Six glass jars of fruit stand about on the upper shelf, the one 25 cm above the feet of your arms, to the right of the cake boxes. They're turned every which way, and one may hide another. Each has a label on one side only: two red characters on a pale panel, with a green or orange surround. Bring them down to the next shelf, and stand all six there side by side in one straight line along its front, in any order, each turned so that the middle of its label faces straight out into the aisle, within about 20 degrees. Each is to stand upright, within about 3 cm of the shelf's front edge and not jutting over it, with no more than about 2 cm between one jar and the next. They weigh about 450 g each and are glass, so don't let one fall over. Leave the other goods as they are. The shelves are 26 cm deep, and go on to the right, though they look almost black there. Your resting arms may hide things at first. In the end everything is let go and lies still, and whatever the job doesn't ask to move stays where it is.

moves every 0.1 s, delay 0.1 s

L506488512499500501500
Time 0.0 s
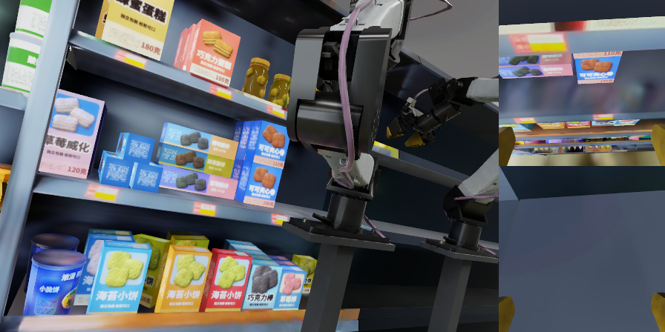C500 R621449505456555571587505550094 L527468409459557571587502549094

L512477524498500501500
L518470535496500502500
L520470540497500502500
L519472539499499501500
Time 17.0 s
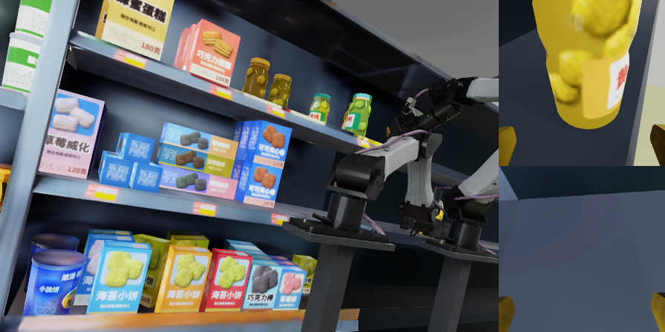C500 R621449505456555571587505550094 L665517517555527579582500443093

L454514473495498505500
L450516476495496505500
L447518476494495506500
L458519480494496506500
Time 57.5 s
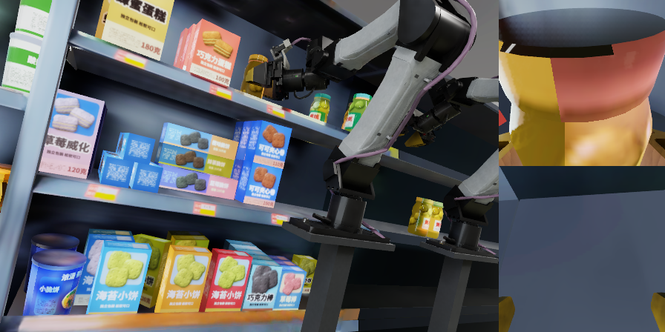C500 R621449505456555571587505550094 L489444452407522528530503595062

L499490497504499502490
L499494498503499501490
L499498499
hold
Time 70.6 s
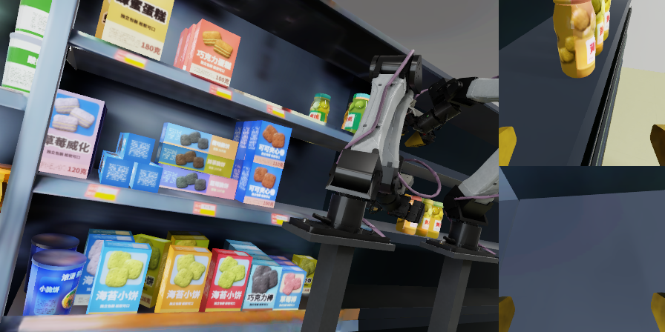C500 R621449505456555571587505550094 L618507477563531572575501434093

L467540452479504514500
L469537450478504513500
L469538445477505513500
L464536439475505513500
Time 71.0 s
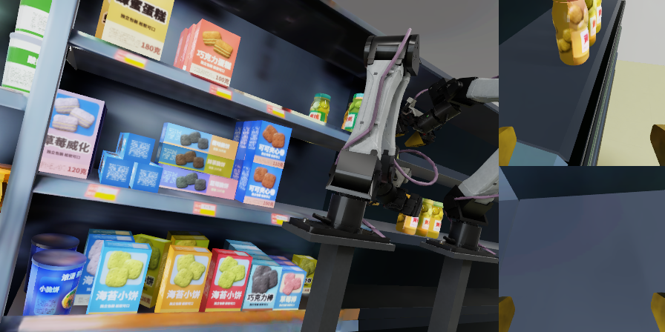C500 R621449505456555571587505550094 L611504469564535568573501431093

L471538450477504512500
L474536449476505512500
L474535443474506513500
L472520439475507511500
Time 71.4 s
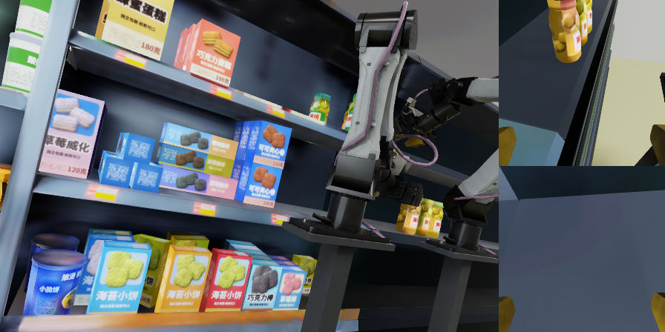C500 R621449505456555571587505550094 L606497460566537565570500429093

L474509440477507509500
L473510444475508509500
L473509449473509509500
L471502455474508507500
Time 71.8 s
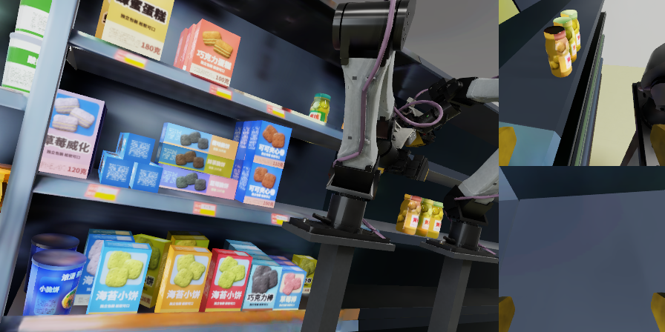C500 R621449505456555571587505550094 L600479450571531563566501425093

L473497457475509505500
L472494464476509503500
L472490472478509501500
L470492484479507498500
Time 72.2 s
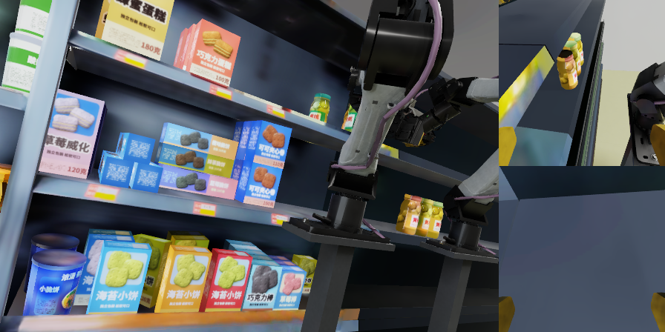C500 R621449505456555571587505550094 L589459446572529563565504424093

L470492491481507495500
L468494498484507493500
L467492503487506491500
L473497504490507490500
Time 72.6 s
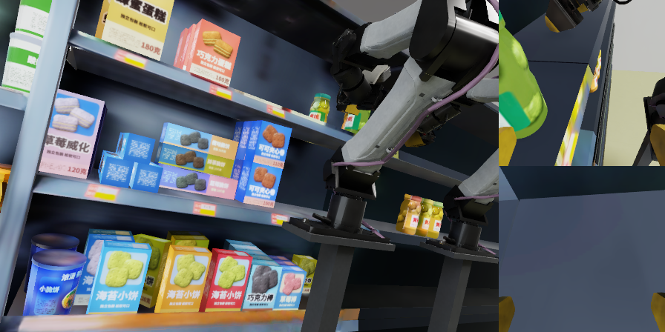C500 R621449505456555571587505550094 L573445452569529567568506427093

L481503502491507489500
L488508500490507489500
L492507498490506489500
L498508495489505489500
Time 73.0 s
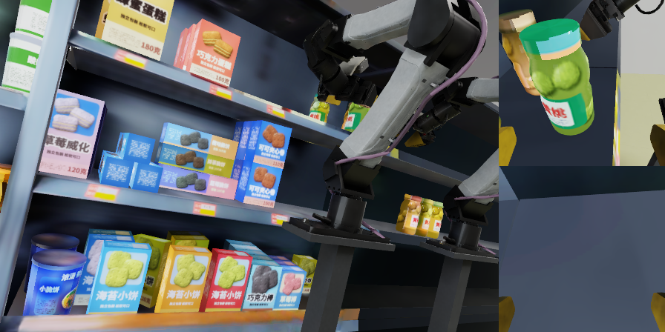C500 R621449505456555571587505550094 L562440460570526567567509426093

L504515496487504489500
L507519498486504489500
L507520501486503489500
L506521502485502490500
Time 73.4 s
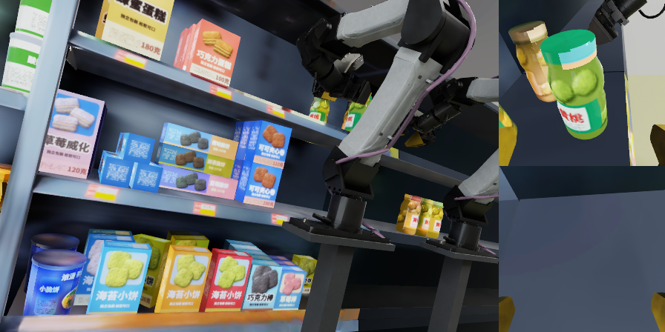C500 R621449505456555571587505550094 L560438462571524567566513426093

L508521501485502490500
L507523501484502490500
L506525502483502490500
L505527502482501490500
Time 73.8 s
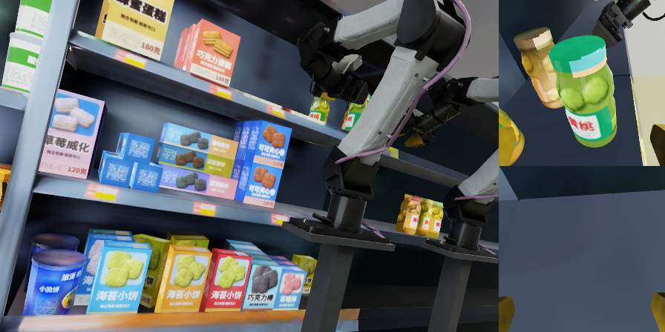C500 R621449505456555571587505550094 L560437466572522566565515425093

L506526499482501490500
L506524496482501490500
L506525494482500490500
L506526493481500490500
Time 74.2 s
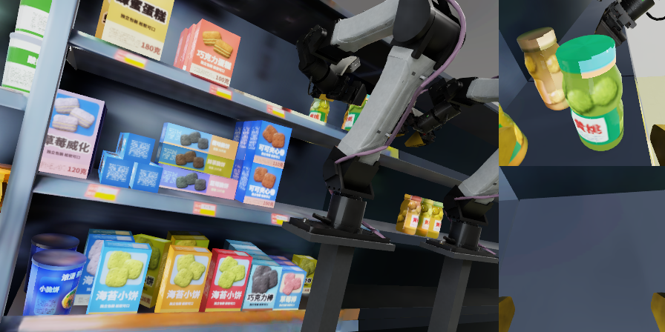C500 R621449505456555571587505550094 L559438467572521566564516425093

L507526493481501491500
L507527492481501491500
L506526492482500491500
L505522492484500492500
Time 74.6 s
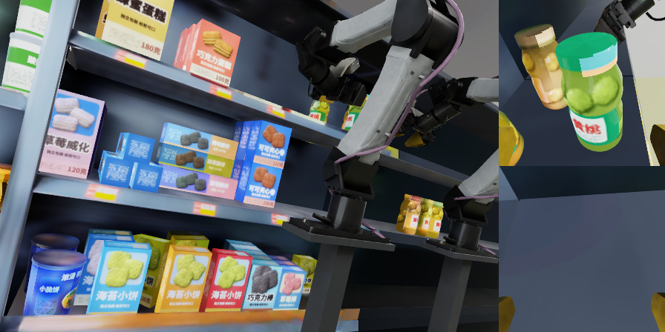C500 R621449505456555571587505550094 L560439468573522565564511424093

L504516492487500494500
L503509493491500496500
L502506495493500497500
L502504497496500498500
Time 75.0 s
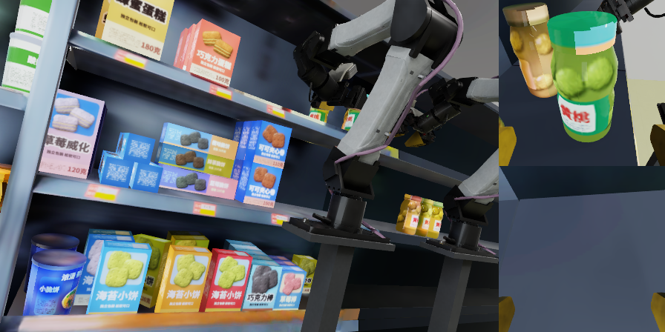C500 R621449505456555571587505550094 L561443466574524563564501424093

L501502498
hold
hold
hold
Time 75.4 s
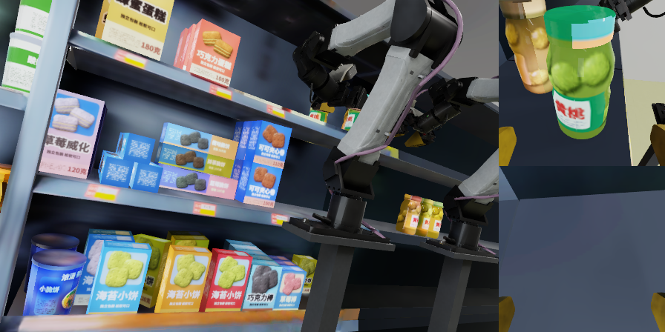C500 R621449505456555571587505550094 L561444465574525562564498424093

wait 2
L503497508502498501500
L506495515504497502500
L515496522504496502500
L519495525505496502500
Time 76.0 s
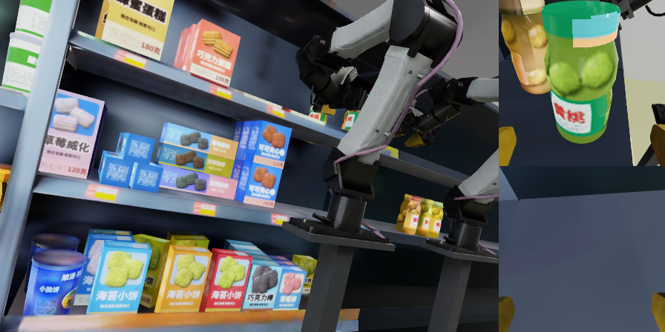C500 R621449505456555571587505550094 L563445467574526561564497424093

L522497526505496501500
L520498527504496500500
L515498523503497500500
L511497519503497500500
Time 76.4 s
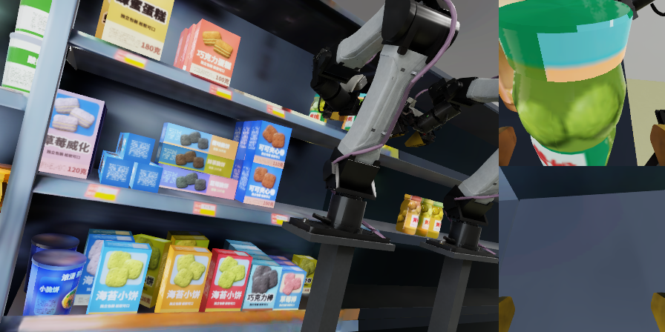C500 R621449505456555571587505550094 L572447473575526561563497423093

L504497513503497500460
L501496507503498501460
L498496506503499501470
L499496504503499500484
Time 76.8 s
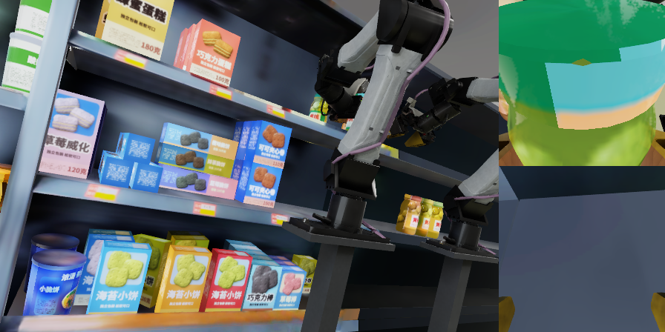C500 R621449505456555571587505550094 L575448476574526562564497424062

L495493507503491500484
L492491509504482500484
L490491508504475500490
L488491508503471500490
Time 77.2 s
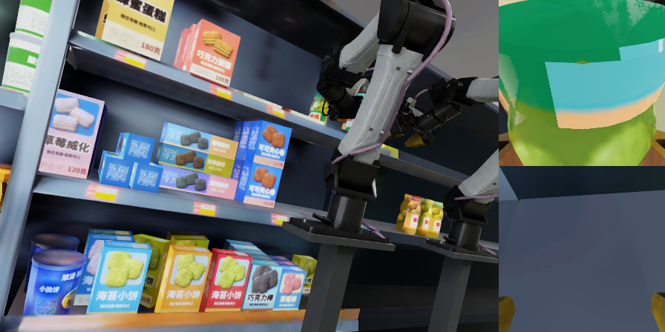C500 R621449505456555571587505550094 L574448476569526567570497429062

L487491508503469500490
L486491508503468500490
L484491507504466499490
L481491507504465499490
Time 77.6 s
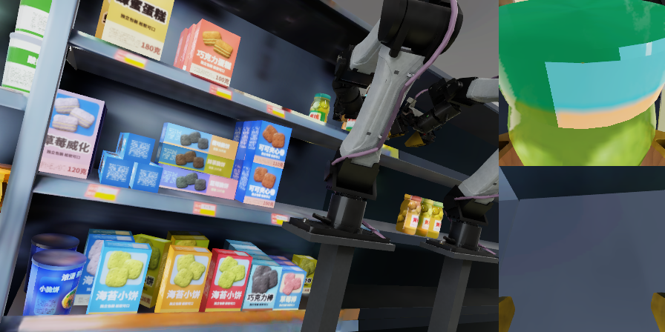C500 R621449505456555571587505550094 L574448476550527582586498448062

L480491506504464499490
L479490506504464499490
L479490505504463499490
L478490505504463499490
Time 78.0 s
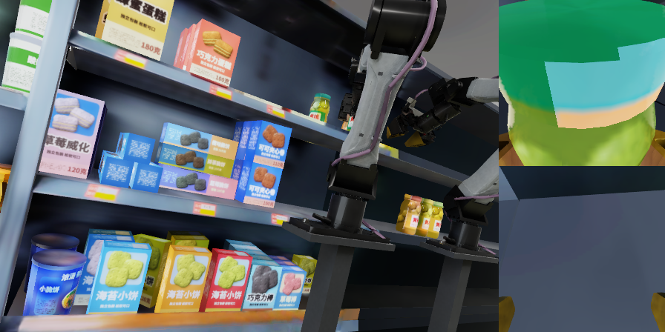C500 R621449505456555571587505550094 L574448476527527592596498473062

L477490504504463499490
L477490503504463499490
L477491502503463500490
L478491500503464500490
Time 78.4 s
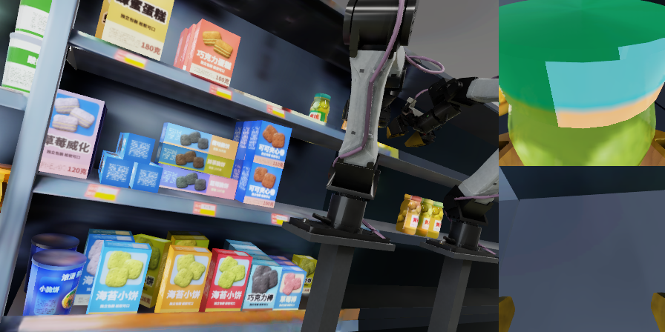C500 R621449505456555571587505550094 L574448476500527596600497500062

L480492498503465500490
L481492497502467501490
L485492497502471501490
L487492497502476501490
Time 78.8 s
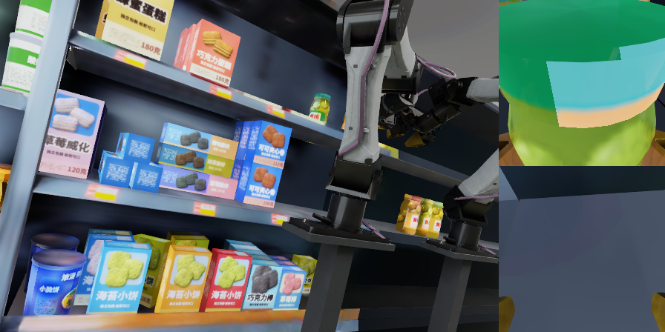C500 R621449505456555571587505550094 L573448477474526593596497527062

L489492497502484501533
L491491498502490501533
L492491498502494501524
L495490499502496500500
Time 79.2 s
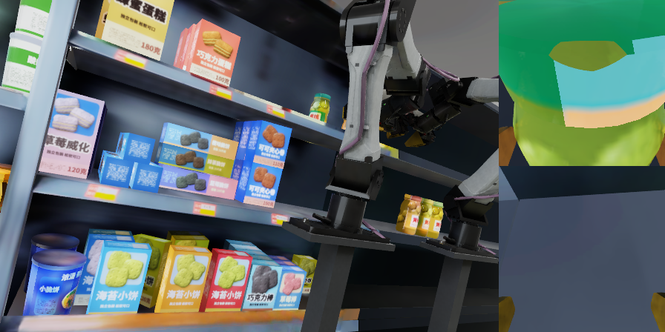C500 R621449505456555571587505550094 L572448477462526589592499540093

L499489488501498500500
L503487477500501500500
L507488474498508500500
L505488476497514500500
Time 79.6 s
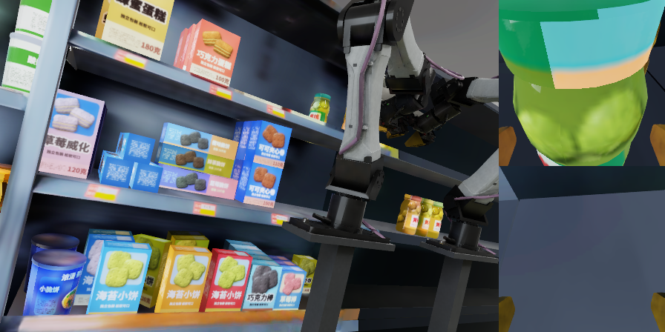C500 R621449505456555571587505550094 L574448473465528589593500536093

L501490483495519500500
L501495487493524502500
L499499490492527503500
L500501490493530504500
